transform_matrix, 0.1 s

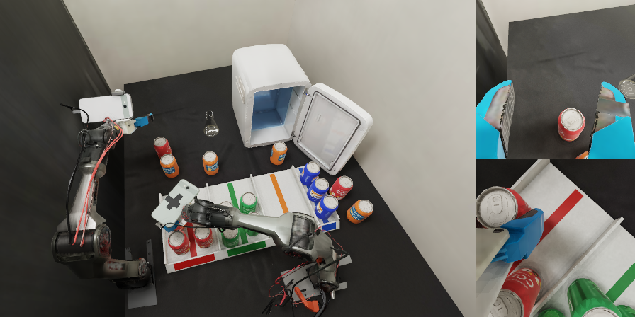R 186 209 90, 32 45 -83, 82 -58 0, 73. L 508 354 301, 82 8 -57, 9 -100 -2, 74. Camera -131 -11 971, 56 -2 -83, -1 -100 2
right matrix: 0.478 0.817 0.322 0.186 0.683 -0.576 0.449 0.209 0.552 0.005 -0.834 0.090; gripper: 0.073
left matrix: 0.564 0.087 0.821 0.508 0.037 -0.996 0.080 0.354 0.825 -0.015 -0.565 0.301; gripper: 0.074

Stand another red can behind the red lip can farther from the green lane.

right matrix: 0.481 0.813 0.327 0.186 0.698 -0.581 0.418 0.201 0.530 0.027 -0.847 0.075; gripper: 0.086
left matrix: 0.565 0.087 0.821 0.508 0.038 -0.996 0.079 0.354 0.824 -0.013 -0.566 0.301
